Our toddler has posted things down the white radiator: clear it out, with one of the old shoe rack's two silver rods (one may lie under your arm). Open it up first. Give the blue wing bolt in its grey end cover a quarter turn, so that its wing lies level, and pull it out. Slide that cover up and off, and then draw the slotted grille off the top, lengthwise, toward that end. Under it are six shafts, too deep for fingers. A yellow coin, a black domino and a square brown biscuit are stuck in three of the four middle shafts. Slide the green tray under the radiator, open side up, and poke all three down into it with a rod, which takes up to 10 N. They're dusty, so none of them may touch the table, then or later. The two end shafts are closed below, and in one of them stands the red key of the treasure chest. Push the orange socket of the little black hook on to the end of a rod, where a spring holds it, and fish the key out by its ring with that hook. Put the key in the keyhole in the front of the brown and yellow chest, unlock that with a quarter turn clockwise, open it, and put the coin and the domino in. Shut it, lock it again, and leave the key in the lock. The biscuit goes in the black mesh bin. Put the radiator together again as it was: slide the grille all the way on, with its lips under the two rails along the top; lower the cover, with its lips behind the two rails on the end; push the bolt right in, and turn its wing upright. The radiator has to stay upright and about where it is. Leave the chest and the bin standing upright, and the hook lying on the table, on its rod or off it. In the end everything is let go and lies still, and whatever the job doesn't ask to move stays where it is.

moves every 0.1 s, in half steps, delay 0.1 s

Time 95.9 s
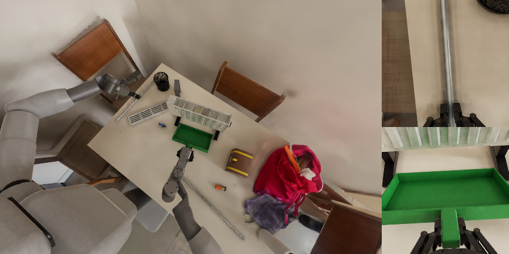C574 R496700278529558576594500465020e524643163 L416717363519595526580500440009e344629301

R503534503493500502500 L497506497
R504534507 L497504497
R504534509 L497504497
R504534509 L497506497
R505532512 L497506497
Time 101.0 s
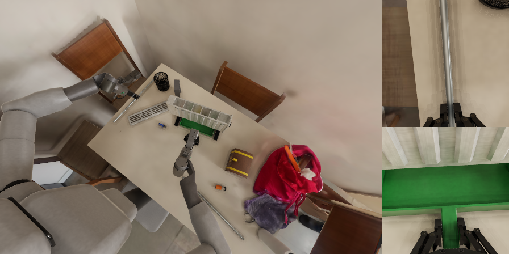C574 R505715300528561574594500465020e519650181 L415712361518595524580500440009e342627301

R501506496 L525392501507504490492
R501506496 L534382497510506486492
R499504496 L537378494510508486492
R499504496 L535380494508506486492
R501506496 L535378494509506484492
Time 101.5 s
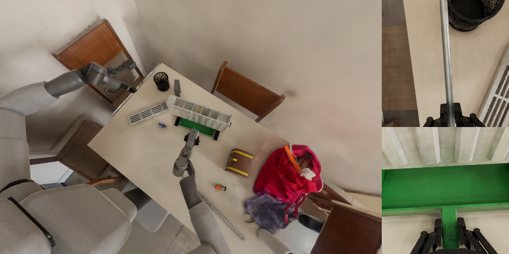C574 R505715300528561574594500465020e519650181 L421687359527592527577496437009e337620300

R501506496 L535378494511506484492
R499504496 L535378494511506484492
R499504496 L533378493511508484492
R501506496 L533378493510506486492
R501506496 L533378493510506486492e501460502
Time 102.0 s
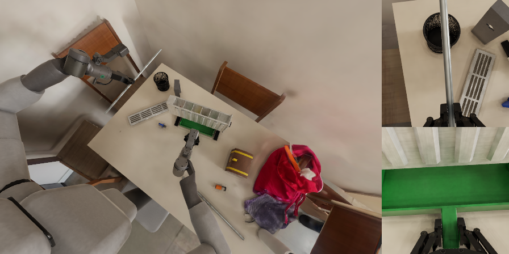C574 R505715300528561574594500465020e519650181 L429660356539587531573491433009e335614300

R499504496 L536376492511508484492e503458503
R499504496 L532378490511506484492
R501506496 L532378490510506486492
R501506496 L535378487510508486492
R499504496 L539378488513506483492
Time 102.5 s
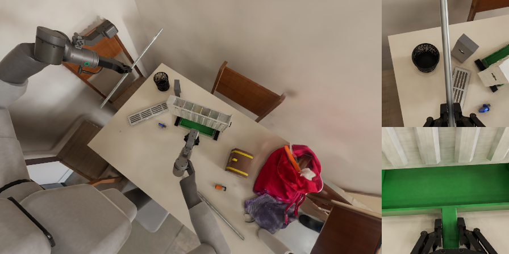C574 R505715300528561574594500465020e519650181 L437632352551580533568487428009e337606301

R499504496 L541382487514506481492
R501506496 L554398478515510475493
R501506496 L566410473517514470492
R499504496 L570442466517516470492
R499504496 L568466466515514471493e494510498
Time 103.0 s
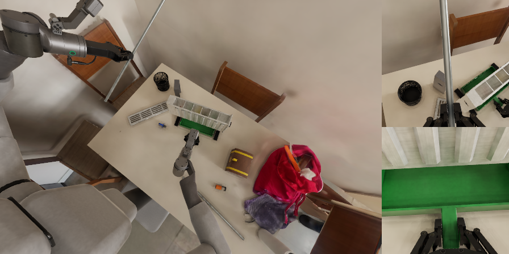C574 R505715300528561574594500465020e519650181 L450608348568563537558484420009e339601301

R501506496 L545484473509510482492e492504498
R501506496 L542492477511510482492
R499504496 L558488473516512473493
R499504496 L543498475509510482493
R501506496 L543500475509510482493
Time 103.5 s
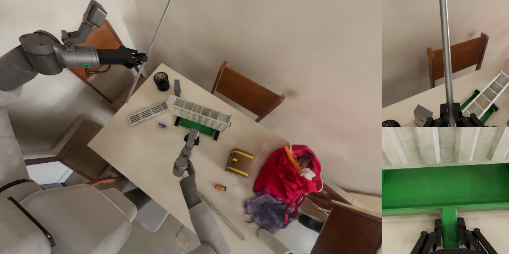C574 R505715300528561574594500465020e519650181 L464605341583543535546482413009e338604301

R501506496 L557490475514512473492
R499504496 L543500475509510482493
R499504496 L545504475509510482493
R501506496 L558494471514512475493
R501506496 L546504472509512484493
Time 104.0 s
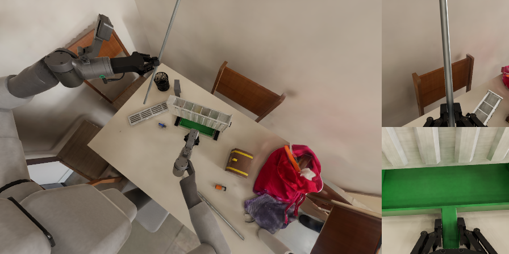C574 R505715300528561574594500465020e519650181 L476604336592522532536484408009e339609302

R499504496 L545502473509512482493
R499504496 L558492473514512473493
R501506496 L545504475509510482493e528532510
R501506496 L544504477509510484493e533536509
R499504496 L557492475512510474493
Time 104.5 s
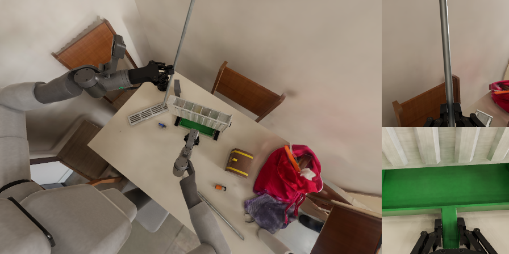C574 R505715300528561574594500465020e519650181 L488604329597503523524488404009e345614304

R499504496 L546498478507510481493
R501506496 L542504479507510483493
R501506496 L542494483512508479493
R499504496 L546502476509510482493
R499504496 L526500491505504491493
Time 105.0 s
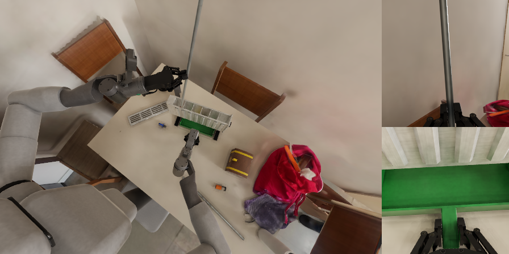C574 R505715300528561574594500465020e519650181 L500603323598483514513494401009e355621306

R501506496 L521498493505504491492
R501506496 L521494492505504489493
R499504496 L524500490505504491493
R499504496 L519496493505504491493
R501506496 L516496494504504493493
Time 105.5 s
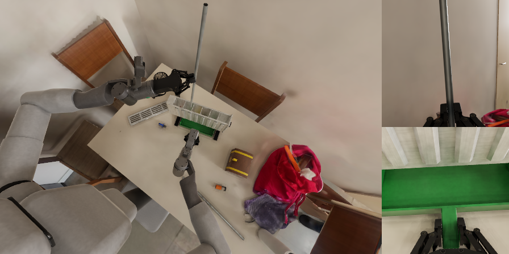C574 R505715300528561574594500465020e519650181 L506604321596475510509497400009e361624307

R501506496 L514496496504502493493
R499504496 L512494495504502493493
R499504496 L512496493504502495493
R501506496 L512496495504502495493
R501506496 L507494498e509512498
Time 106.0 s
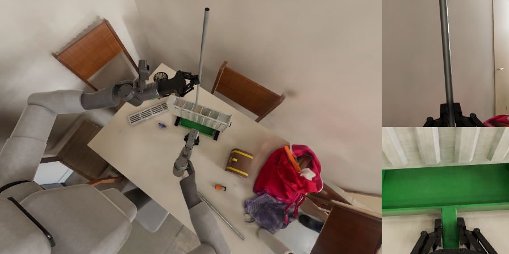C574 R505715300528561574594500465020e519650181 L509604319595470507507500400009e365626307

R499504496 L502496501
R499504496 L499494502
R499506496 L500494500
R501506496 L500492500
R501504496 L500494500
R499504496 L500494500
R499506496 L500494500
R501506496 L499496502
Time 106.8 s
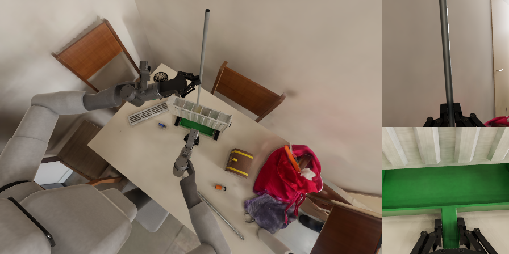C574 R505715300528561574594500465020e519650181 L510604319595469506506500400009e366628306

R501504496
R499504496
R499506496
R501506496
R501504496 L505522497500490500493
R499504496 L510548493500480500493
R499506496 L509576484498490501493
R499506496 L504582487
R501504496 L500570500
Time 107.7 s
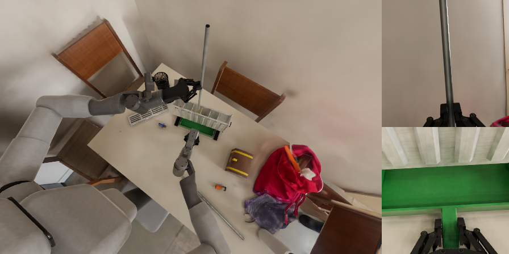C574 R505715300528561574594500465020e519650181 L511612318594468514515501401008e368631305

R501504496 L500570500
R499506496 L500574500e504542485
R499506496 L501572498e504540485
R501504496 L500560500
R499504496 L499554502
